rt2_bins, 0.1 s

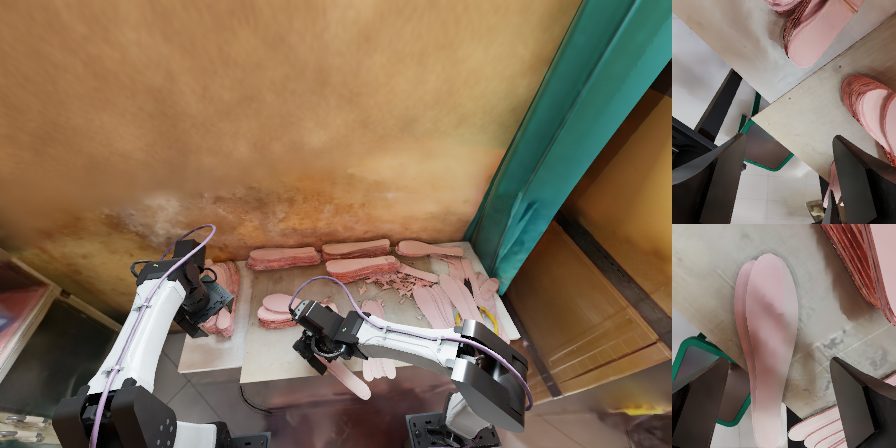R 204 15 55, 32 34 -88, 74 -67 1, 84. L 270 296 155, 15 17 -97, 76 -65 0, 70. Camera -52 -11 834, 68 -4 -74, -9 -100 -3

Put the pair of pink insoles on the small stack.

0 128 128 127 127 128 128 7 127 129 128 128 128 127 49
